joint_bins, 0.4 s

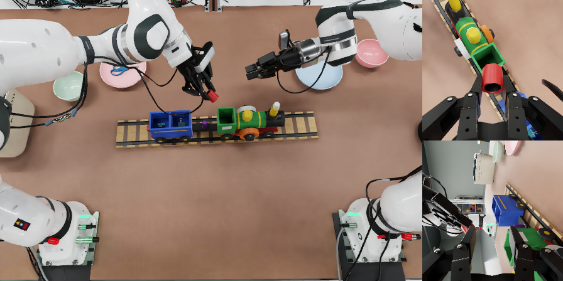R joints -1 27 20 -118 81 109 -56, 479 -114 205, -22 95 -21, 12 -19 -97, 48. L joints -24 14 -20 -112 -35 125 95, 379 27 241, -31 -45 -84, -88 48 6, 32. Camera -94 16 1035, 36 1 -93, -1 -100 -1

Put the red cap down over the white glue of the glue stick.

128 145 133 138 137 120 139 139 150 184 123 178 93 97 164 0
